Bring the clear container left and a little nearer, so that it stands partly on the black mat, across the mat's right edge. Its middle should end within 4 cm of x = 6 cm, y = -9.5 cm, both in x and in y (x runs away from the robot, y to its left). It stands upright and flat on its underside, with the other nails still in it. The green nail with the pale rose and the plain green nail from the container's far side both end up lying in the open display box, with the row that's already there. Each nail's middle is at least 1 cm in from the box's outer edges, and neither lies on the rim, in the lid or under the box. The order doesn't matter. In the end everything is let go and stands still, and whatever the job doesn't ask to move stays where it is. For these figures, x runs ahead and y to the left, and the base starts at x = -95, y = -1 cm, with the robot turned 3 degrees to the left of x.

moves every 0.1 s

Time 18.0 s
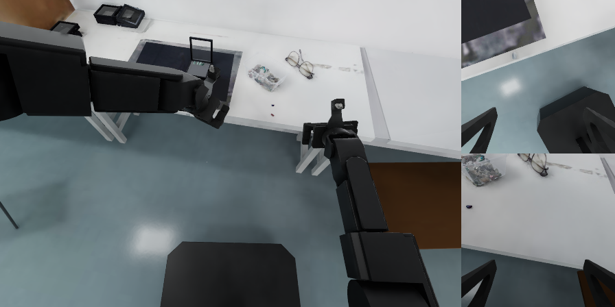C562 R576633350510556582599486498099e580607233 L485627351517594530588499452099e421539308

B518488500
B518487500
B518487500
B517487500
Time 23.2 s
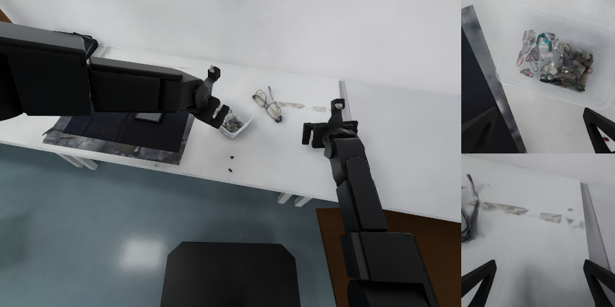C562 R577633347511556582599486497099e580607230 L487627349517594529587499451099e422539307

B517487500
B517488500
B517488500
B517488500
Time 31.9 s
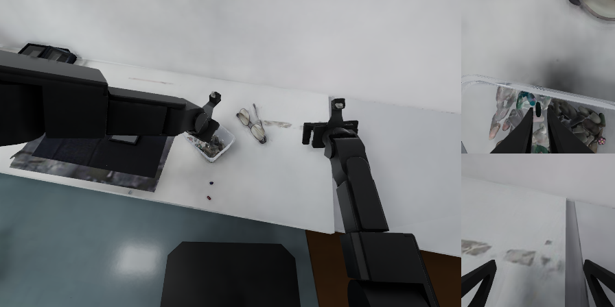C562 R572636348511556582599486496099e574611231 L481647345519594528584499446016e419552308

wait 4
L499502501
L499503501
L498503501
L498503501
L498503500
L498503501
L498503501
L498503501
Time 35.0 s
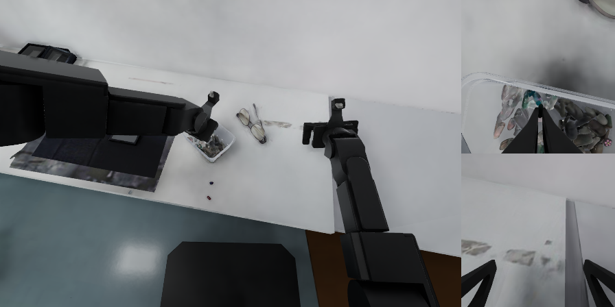C562 R572636348511556582599486496099e574611231 L480647345518595527585499447004e419551308

L502478500
L501469503
L498466506
L498469504
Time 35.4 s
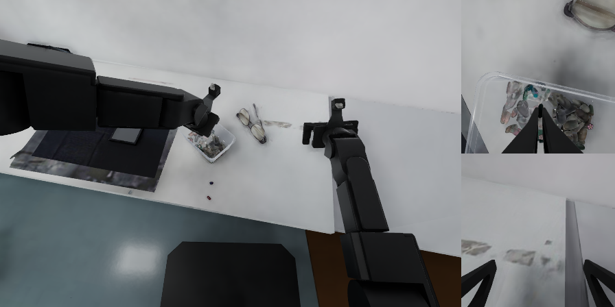C562 R572636348511556582599486496099e574611231 L481639345518595527585499447004e417547308

L499476502
L499481502
L498487502
L497491503
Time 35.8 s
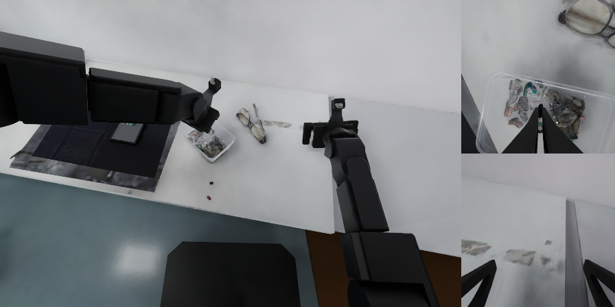C562 R572636348511556582599486496099e574611231 L481634345518595527584499446004e415544309

L497493503
L497494503
L497493503
L497494503
L498495503
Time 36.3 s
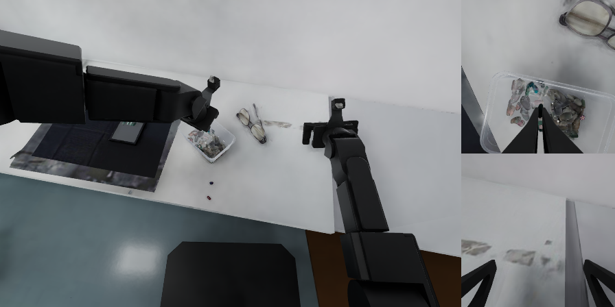C562 R572636348511556582599486496099e574611231 L481633345519594528584499446004e415543308

L499498501
hold
hold
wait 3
L490500500
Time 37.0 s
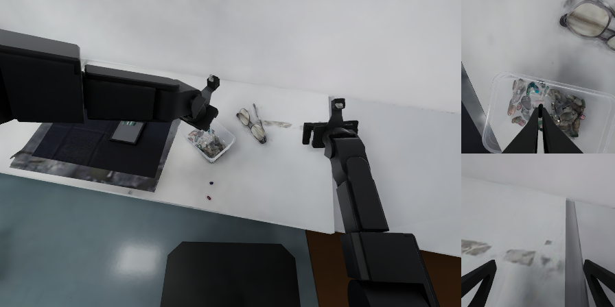C562 R572636348511556582599486496099e574611231 L480633346519594528584499446004e413543308

L481500501
L460501501
L448502501
L435503500
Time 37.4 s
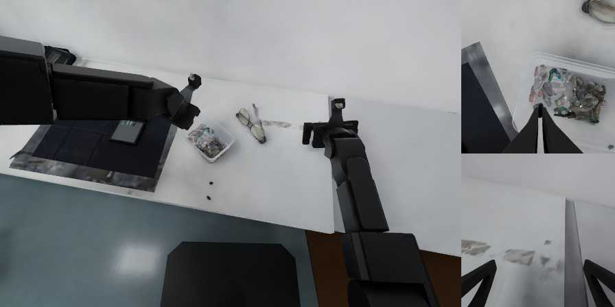C562 R572636348511556582599486496099e574611231 L466632346520594527584497446004e404540303

L432503500
L431503502
L428503504502498502496
L425504505502497503496
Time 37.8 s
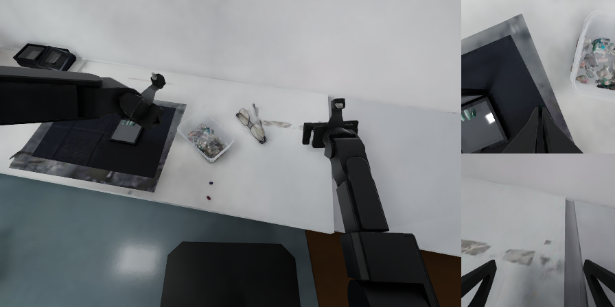C562 R572636348511556582599486496099e574611231 L442632346522594527583497445004e390535294

L424504503501497503496
L427508504501498503496
L429511505501497503496
L443525504500497503496
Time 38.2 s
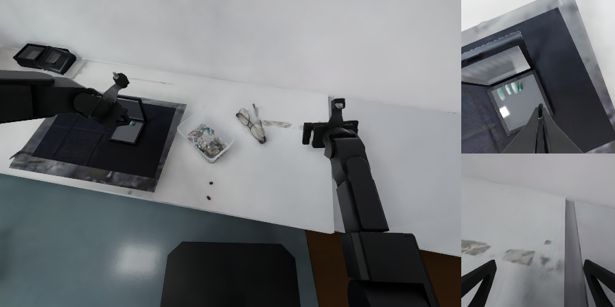C562 R572636348511556582599486496099e574611231 L419633348522593529584497445004e383533287

L455538502500497503496
L472542496498498503496
L487536496497500503496
L497519500
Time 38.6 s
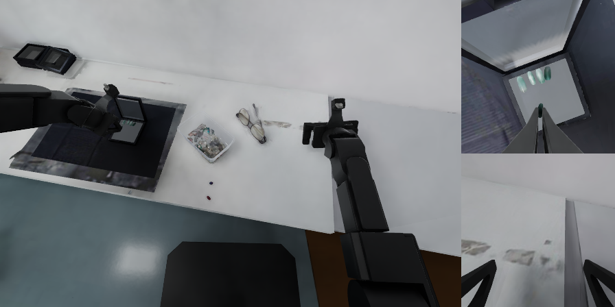C562 R572636348511556582599486496099e574611231 L410643348520593529585498447004e385538288

L497511501
L497508498
L498508497
L499508497
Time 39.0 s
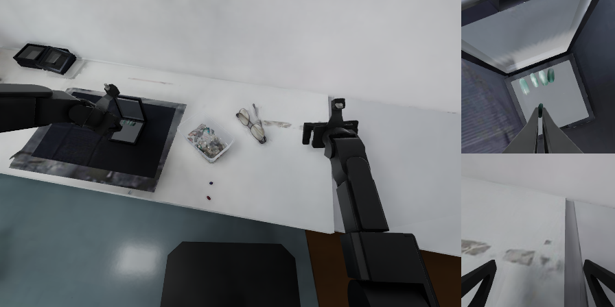C562 R572636348511556582599486496099e574611231 L410644349520593529585499447004e386538289

L499508496
L499506497
L500504499
hold
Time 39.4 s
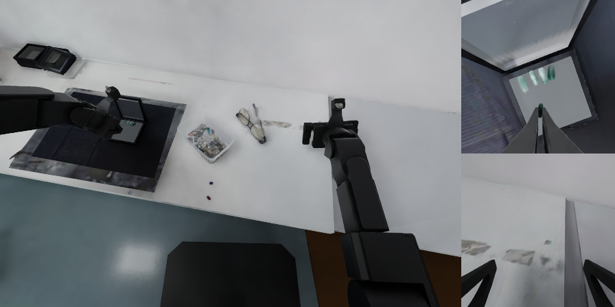C562 R572636348511556582599486496099e574611231 L409645348519594529585499447004e386539289

hold
hold
hold
hold
L500500500500500500522
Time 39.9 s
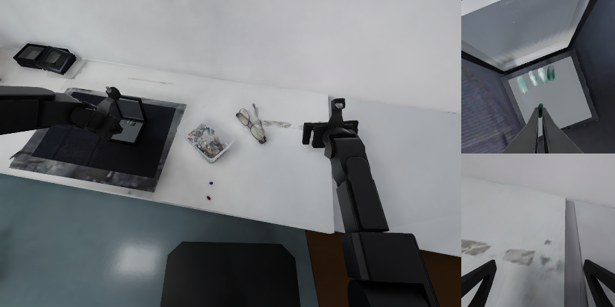C562 R572636348511556582599486496099e574611231 L410646348519594529585499447006e386539289

L500500500500500500522
L500500500500500500518
hold
hold
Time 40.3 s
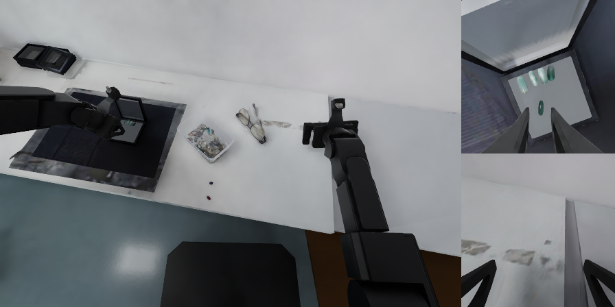C562 R572636348511556582599486496099e574611231 L410646348519594529585499447024e386539289

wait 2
L501491500
L502482500
L516468498499502501500
L527457499499504502500
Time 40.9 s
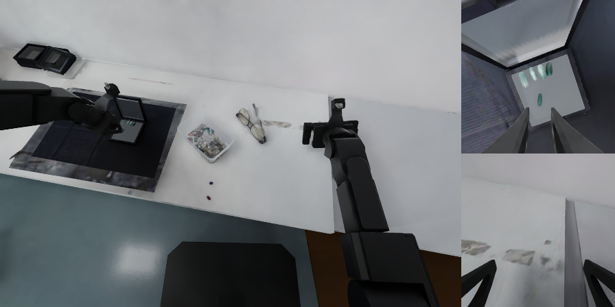C562 R572636348511556582599486496099e574611231 L411640347515595526585501447024e385536289

L552466496496509503500
L566481492493513505500
L575494490491515506500
L577495491491516506500
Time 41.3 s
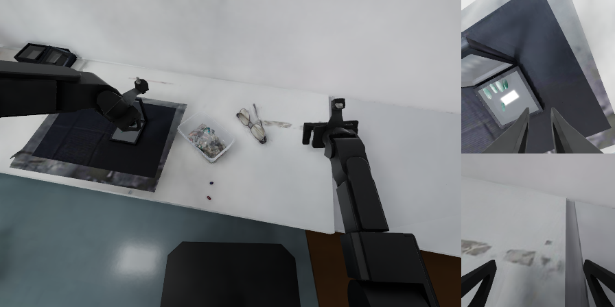C562 R572636348511556582599486496099e574611231 L431634343507599514576503436024e391532295

L572495493491515506500e535508530
L567496493492514507500e538510528
L568498494492512506500
L569502489490514507500
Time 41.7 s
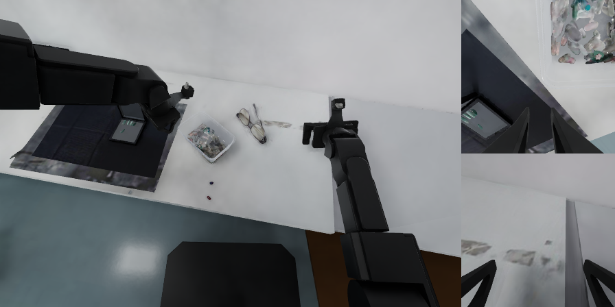C562 R572636348511556582599486496099e574611231 L456633339496600501563503422024e407535306

L564502491491513507500
L555500496493511507500
L537500499495507506500
L526500501497505504500e526508508
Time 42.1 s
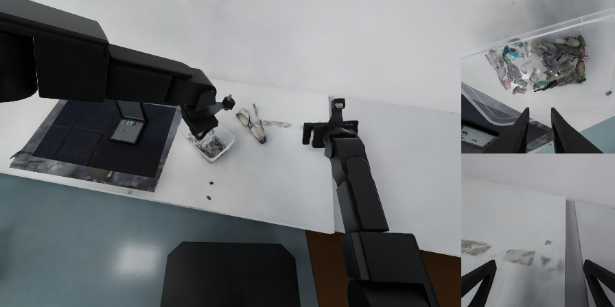C562 R572636348511556582599486496099e574611231 L476634335486599492550500413024e425537314

L511500502498502502500e511506502
L504500504
L501500502
hold
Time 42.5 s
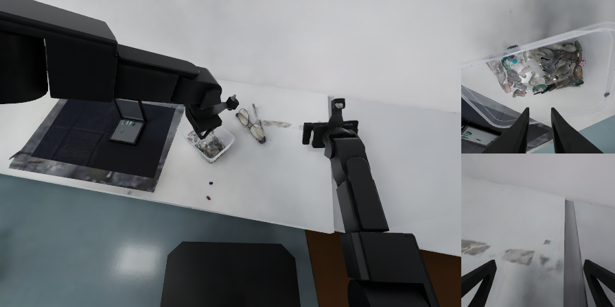C562 R572636348511556582599486496099e574611231 L477634336485598491549500413024e428538314

hold
hold
hold
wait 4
L499506499
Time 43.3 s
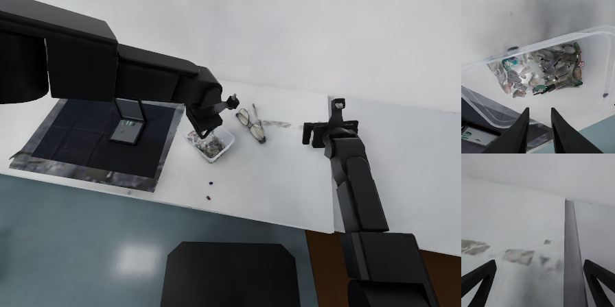C562 R572636348511556582599486496099e574611231 L477634336485598491549500413024e428538314

L499511498500499500500
L498519497
L497523496
L495522497
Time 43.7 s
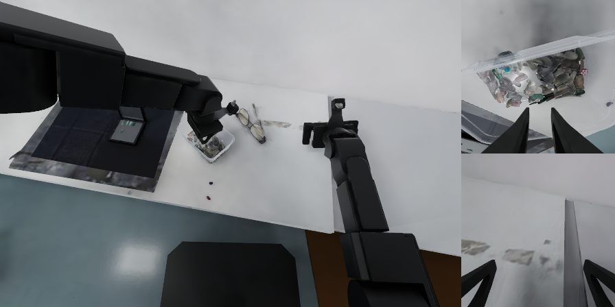C562 R572636348511556582599486496099e574611231 L477640335486599490550499414024e429542314

L494519497
L495515500e499514496
L497512501e499513496
L499507500
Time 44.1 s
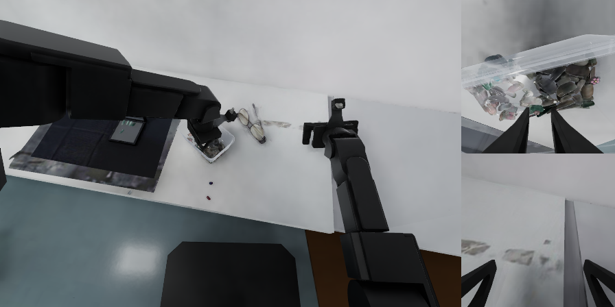C562 R572636348511556582599486496099e574611231 L476645334485598490550499413024e429547312

L498502502
L499499504
L499499503
L500499503
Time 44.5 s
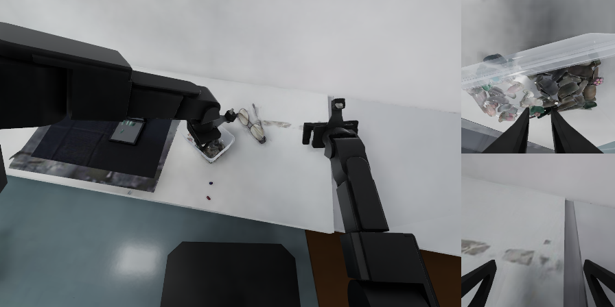C562 R572636348511556582599486496099e574611231 L476646334485598490550499414024e429548312

L500499502
L500499502
hold
L499502501500499499500
L498504501
L497504501
L497506499
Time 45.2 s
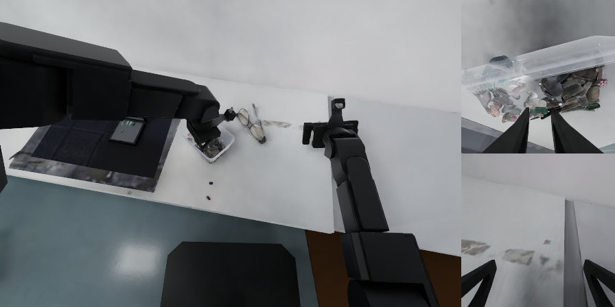C562 R572636348511556582599486496099e574611231 L476646335486599491551499414024e429548312

L498505498
L499505497
L499504497
L499503497
L500503497
L500503497
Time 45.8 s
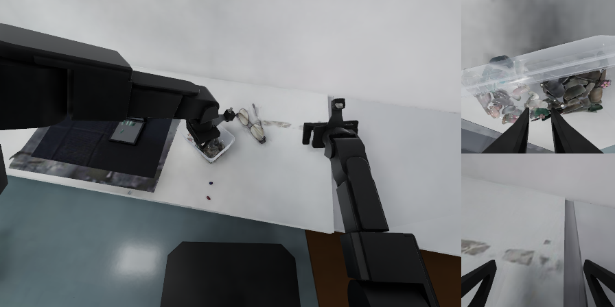C562 R572636348511556582599486496099e574611231 L475647335486599490551499414024e429548312

L500503497
L500502498
L500502499
L500502499
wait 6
L500498499
L500496499
L500495498
L500495498
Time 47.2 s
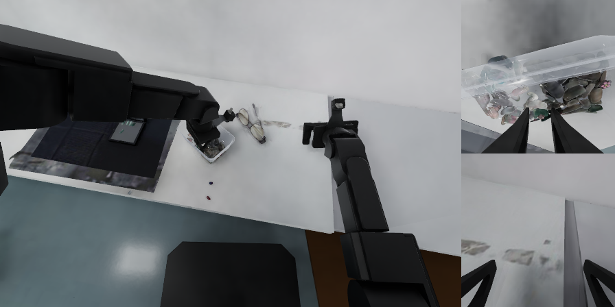C562 R572636348511556582599486496099e574611231 L476647335486599490551499414024e429548312

L500497498
L500499499
L499501500
L498501500
L498501500
L498500500
L498500500
L498500500
L498500500
L498500500
L498500500
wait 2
L499497500
L499493500
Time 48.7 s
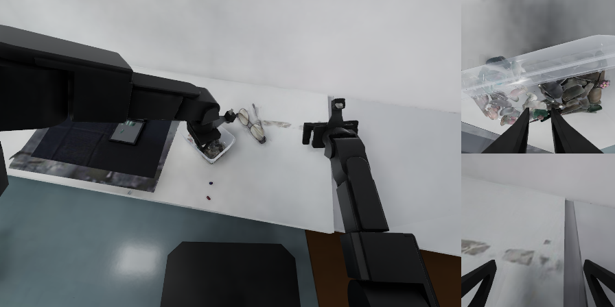C562 R572636348511556582599486496099e574611231 L476647334486599490551499414024e429548312

L499492501
L499490502
L500492502
L500493502
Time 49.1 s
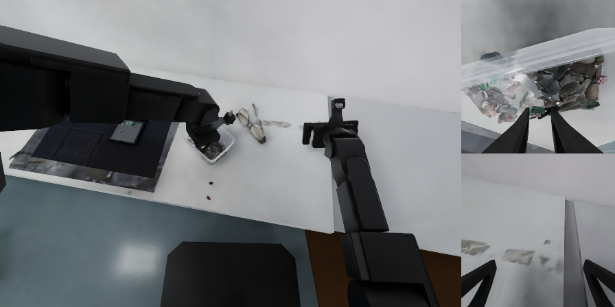C562 R572636348511556582599486496099e574611231 L475647332486598489551498414024e428548312

L500496504
L500499505
L499499505
L499497505
L499497505
L499497505
L499497505
L499497505
L499498504
L499498503
L499498503
L499498503
L499499502
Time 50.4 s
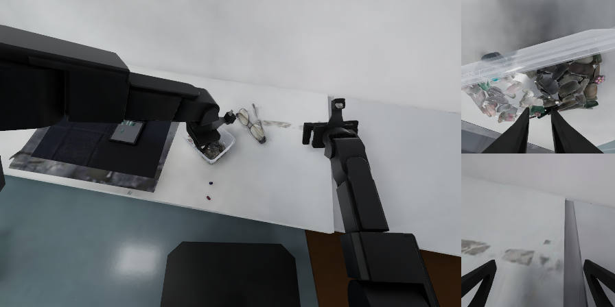C562 R572636348511556582599486496099e574611231 L476646333486598490551498414024e428548312

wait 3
L499502501
L500503501
L500504500
L501505499
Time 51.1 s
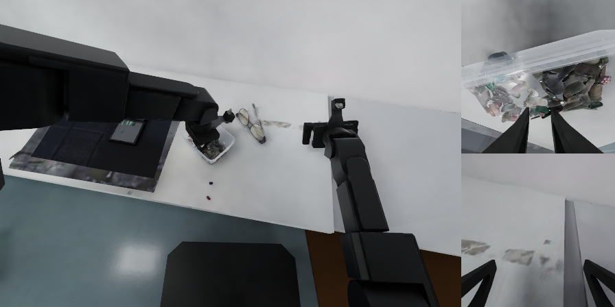C562 R572636348511556582599486496099e574611231 L475646334486599490551499414024e428548312

L501505498
L502504498
L503503497
L503503497
L502503497
L502503497
L502503497
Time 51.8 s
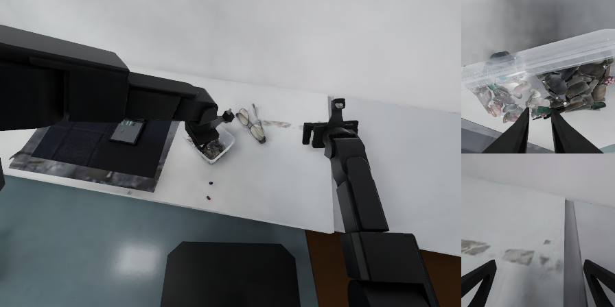C562 R572636348511556582599486496099e574611231 L475647334486598490551499414024e428548312

L502502498
L502502498
L502502499
L501502499
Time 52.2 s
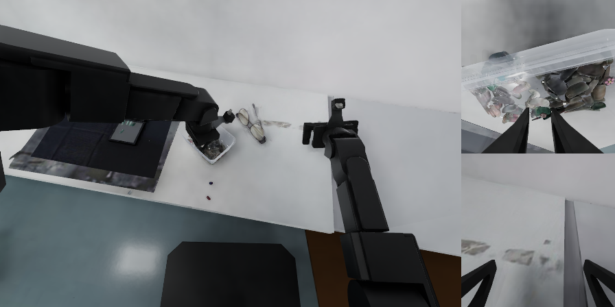C562 R572636348511556582599486496099e574611231 L475647334486599490551499414024e428548312

L500502499
hold
L500501498
L500501498
L500501498
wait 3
L500498499
L500494499
L500493499
L502491499
L501493501
